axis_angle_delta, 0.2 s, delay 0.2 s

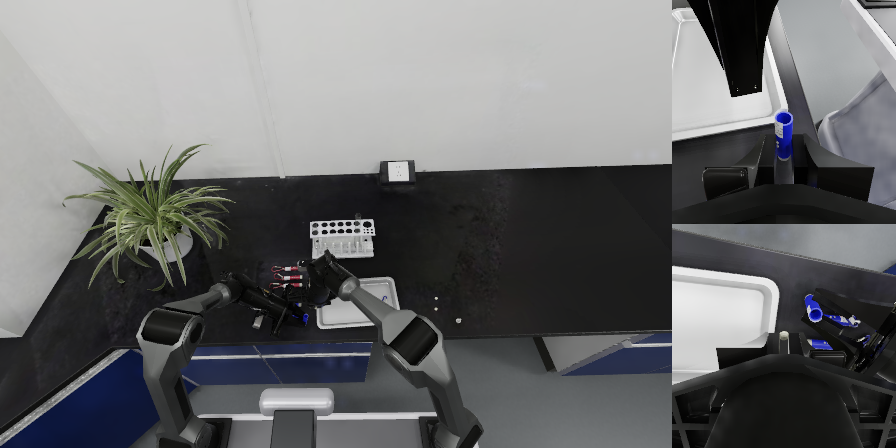R 319 25 98, 5 17 -98, -20 97 16, 7. L 295 71 46, -16 -74 -65, -98 17 6, 12. Camera -56 -58 921, 63 2 -77, 0 -100 -3

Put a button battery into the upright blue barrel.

right position: -1.2 1.6 0.6; rotation: 0.54 0.32 0.78 2.8; gripper: 0.4
left rotation: -0.75 -0.64 0.17 0.1; gripper: 0.0
